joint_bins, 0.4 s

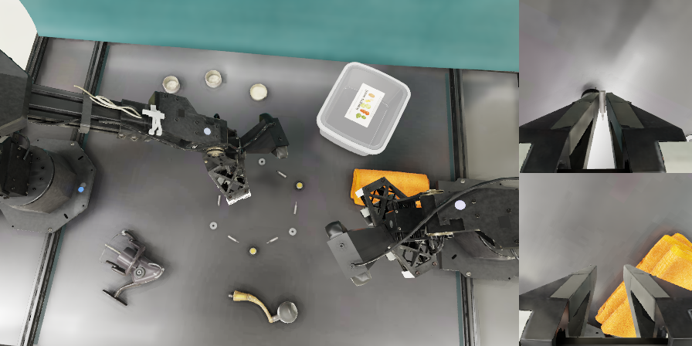R joints 9 -16 40 0 66 -23, -38 -220 119, 0 0 -100, 85 53 0, 19. L joints 8 18 16 0 57 -20, 57 73 39, 0 1 -100, -87 -48 0, 3. Camera -118 -21 722, 26 4 -96, 10 -99 -1

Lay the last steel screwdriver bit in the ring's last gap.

128 128 128 128 128 128 85 132 139 117 128 128 131 0
